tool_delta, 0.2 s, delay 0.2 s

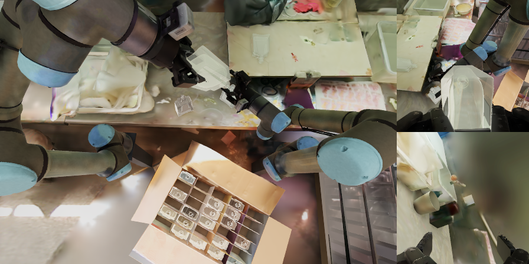R 122 744 478, -65 13 75, 22 -91 35, 88. L 0 411 290, 57 81 14, 13 8 -99, 50. Camera 1063, 0 96 30, 100 0 0

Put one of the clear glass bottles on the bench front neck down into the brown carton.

R458431488524485492499 L500500500500500500460
